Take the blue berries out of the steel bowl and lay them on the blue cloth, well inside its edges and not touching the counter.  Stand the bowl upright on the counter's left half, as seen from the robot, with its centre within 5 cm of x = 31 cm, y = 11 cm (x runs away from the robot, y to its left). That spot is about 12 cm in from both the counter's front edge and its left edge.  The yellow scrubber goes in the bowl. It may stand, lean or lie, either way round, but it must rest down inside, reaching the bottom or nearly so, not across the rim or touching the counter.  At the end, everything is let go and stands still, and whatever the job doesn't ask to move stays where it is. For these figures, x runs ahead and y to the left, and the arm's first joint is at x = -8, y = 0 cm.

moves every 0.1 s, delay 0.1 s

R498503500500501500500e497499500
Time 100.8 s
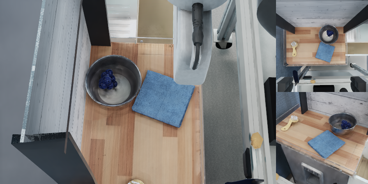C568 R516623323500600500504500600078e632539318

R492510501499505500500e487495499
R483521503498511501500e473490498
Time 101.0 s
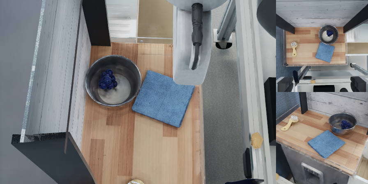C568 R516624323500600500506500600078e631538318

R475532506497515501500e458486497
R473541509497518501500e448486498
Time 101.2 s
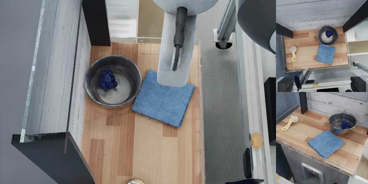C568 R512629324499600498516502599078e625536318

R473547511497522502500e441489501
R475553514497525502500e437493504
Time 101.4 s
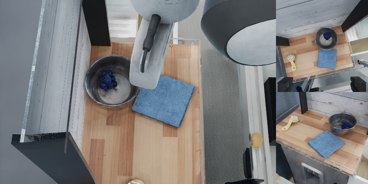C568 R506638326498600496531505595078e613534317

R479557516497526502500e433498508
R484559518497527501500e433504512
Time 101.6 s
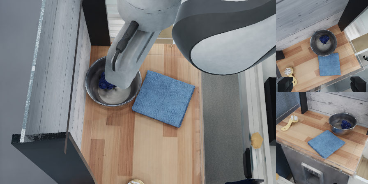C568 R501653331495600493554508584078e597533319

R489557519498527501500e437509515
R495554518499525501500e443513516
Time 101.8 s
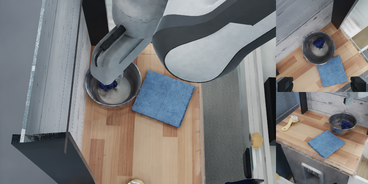C568 R499662334494600493566510574078e587534320

R500548517500522501500e451515516
R504540514500519500500e461515516
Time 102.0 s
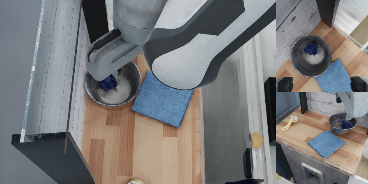C568 R499673338492599494579510561078e575537324

R504529509500514500500e472513513
R502516504500508501500e485508507
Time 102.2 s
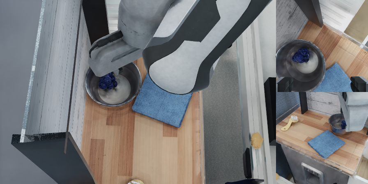C568 R500683341492600495587510548078e567540327

R500505500e494503502
hold
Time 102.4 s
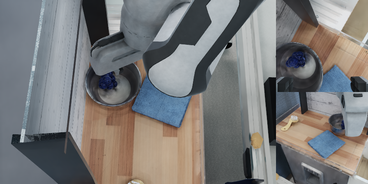C568 R500684341491599495588510545078e565541328

hold
hold
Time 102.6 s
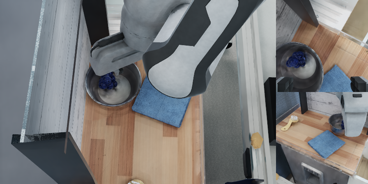C568 R500684341490599495589511545078e565541328

hold
R500501500500499500460
R500502500500499499460
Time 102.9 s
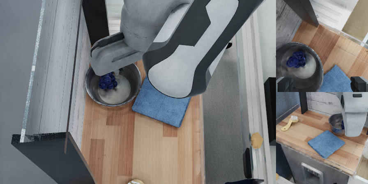C568 R500684341490599495588511546061e565541328

R499505500500500499464
R498507501500500500486
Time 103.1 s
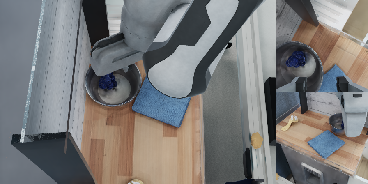C568 R500684341491599495588510546029e564541328

R498510501500500500506
R498511500
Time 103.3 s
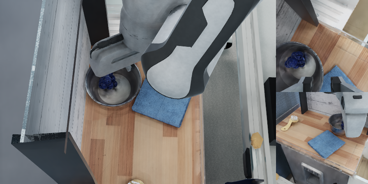C568 R500686341491599495588510546025e563542328

R497513500
R497513500
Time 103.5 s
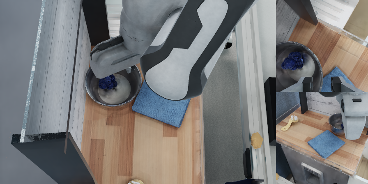C568 R500688341491600495588510546025e561543329

R498513501
R498510500
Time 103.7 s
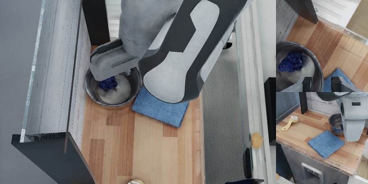C568 R500690341491600495588510546025e558545330

R498507500
R499507500
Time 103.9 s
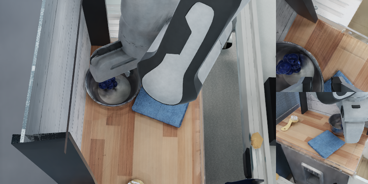C568 R499692341491600495588510546025e556546331

R499507500
R498509500
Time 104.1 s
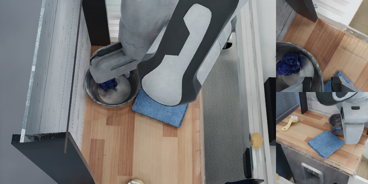C568 R499693341491600495588510546025e556547331

R498508500
R499505500500499500475
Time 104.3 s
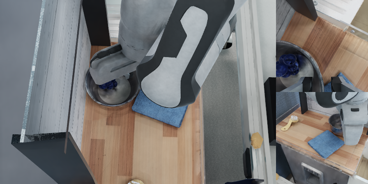C568 R499695341491600495588510546025e554548332

R499502500500499500475
R499500500500500500490
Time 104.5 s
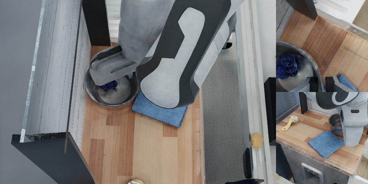C568 R499695341491600495588510546006e553548332

hold
hold
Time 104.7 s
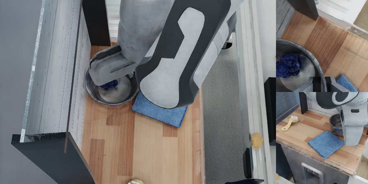C568 R499695341491599495588510546003e554548332

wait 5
R501497501500497500497
R501493502500494500497
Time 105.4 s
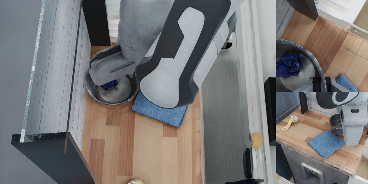C568 R499695341491600495588510547003e554548332

R500493504500489500497
R498495506500485501497
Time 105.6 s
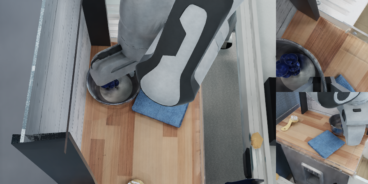C568 R499694342492600494585510552003e555548333

R496499506500484501497
R495500507500484500497
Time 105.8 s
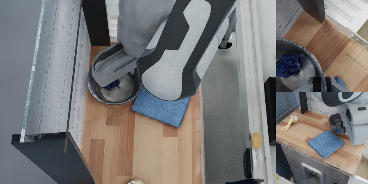C568 R499693344493600493576510564003e556547334

R494500505500484500497
R493499505500484500497
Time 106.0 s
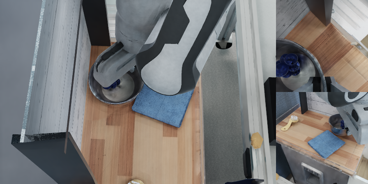C568 R498694344494600493570509571003e556547335

R495499503499491501497
R495501502499492501497
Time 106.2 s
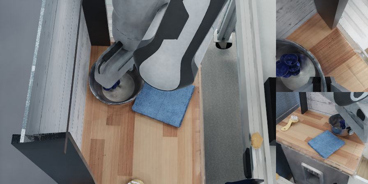C568 R497694346495600492562510578003e556548337

R494502502500488501497
R494502503500490500497
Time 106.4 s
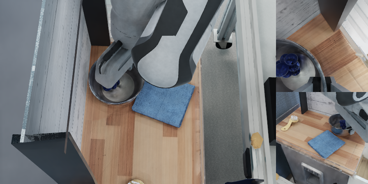C568 R496694346495599491555510583003e556548338

R494502503500492500497
R495503502500491501497
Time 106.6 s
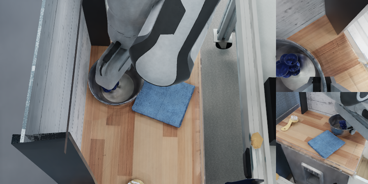C568 R495695346496600491551510585003e555549339

R496503501500494501497
R498501500
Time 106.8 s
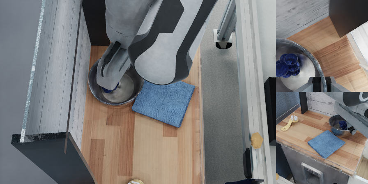C568 R495695347496599491546510588003e555549340

hold
hold
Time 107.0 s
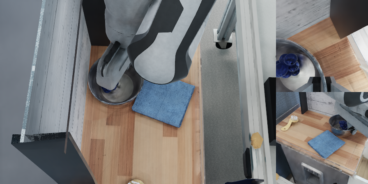C568 R495695347496599491546510588003e554550340

R499500499500500500519
R499500499500500500519
R499487499500500500517
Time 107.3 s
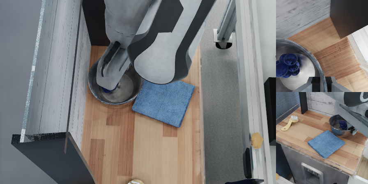C568 R495695347496599491546510588023e555549340

R498475499
R492468490500496503518
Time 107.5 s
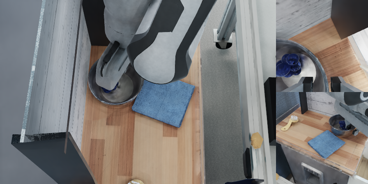C568 R494693347496599491546510588022e556548339

R487471481500492506520
R488486480499492506519
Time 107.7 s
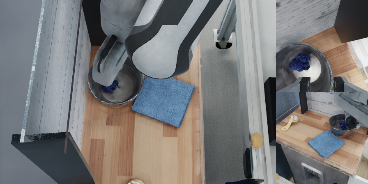C568 R492686344494599491541511590037e561545336

R493496489499495504506
R495500496500497503505
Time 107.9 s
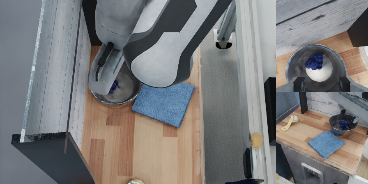C568 R490683340490599490536513592046e562544335

R494500494500497503500
R495499493500497503500
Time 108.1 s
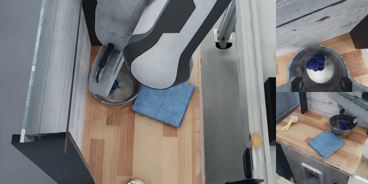C568 R488684338488599489533514593048e562544336

R495499495500498502500
R496499496500498502500
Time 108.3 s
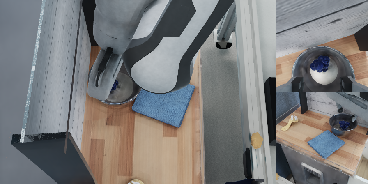C568 R487683337487599489531514594048e561544335

R495499495500498502500
R497500497
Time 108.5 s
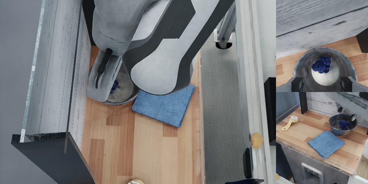C568 R486683336486598489529515595048e561544335

hold
hold
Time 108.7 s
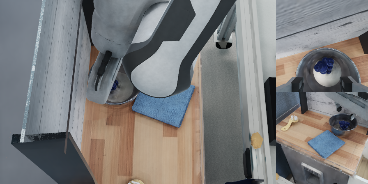C568 R486683336486598489529515594048e561544336

hold
hold
hold
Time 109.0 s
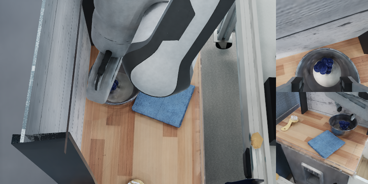C568 R486683336486598489529515594048e561544336

hold
R499503499501500499500
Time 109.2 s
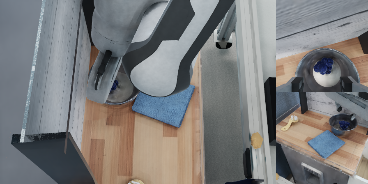C568 R486683336486598489529515594048e561544336

R498507498503500497500
R497512497504500496500
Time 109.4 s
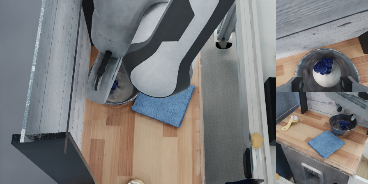C568 R486684336487599490529513595048e559545334

R497514499504500496500
R498517501503500497500
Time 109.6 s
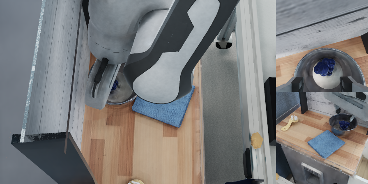C568 R486687335489599492529510595048e557546333

R499518502
R498516500
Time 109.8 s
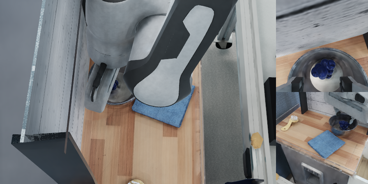C568 R485691335491599494529508595048e553549333

R499508500
R499505500
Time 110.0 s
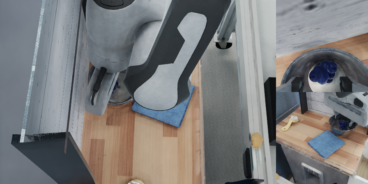C568 R485693335491599494529508595048e551550333

R499505500
R499508500
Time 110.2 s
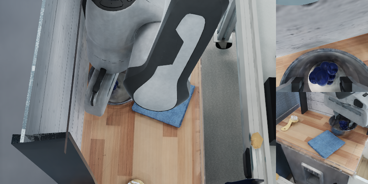C568 R485694335491599494529508595048e550551333

R498509500
R499505500
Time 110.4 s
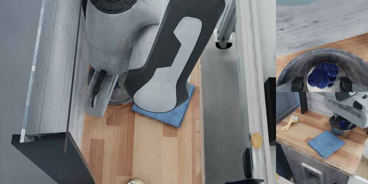C568 R485696335491599494529508595048e549552334

R499505500
R499506500
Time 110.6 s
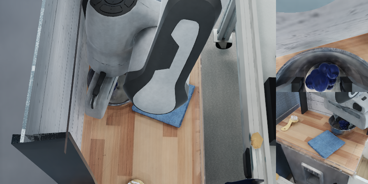C568 R485697335491599494529508595048e548553334

R499505500
R499502500500500501495
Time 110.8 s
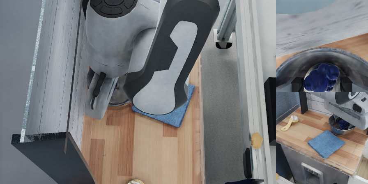C568 R485699334491599494529508595048e547554334

R500499501500500500495
R501499500500500500494
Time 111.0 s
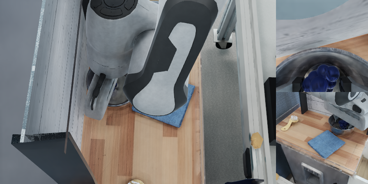C568 R484699335491599494529508595044e547554334

R501499500500500500494
R501499500500500500495
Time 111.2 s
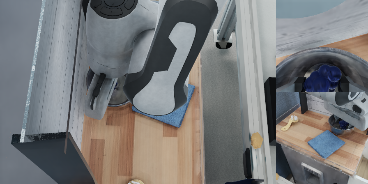C568 R484699335491599494529508595041e547554334

R501499500500500500494
R500499500500500500507
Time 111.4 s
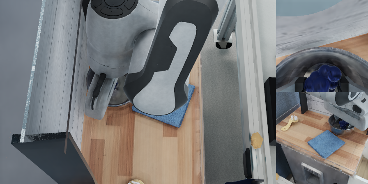C568 R485698335491599494529508595041e547554334

hold
hold
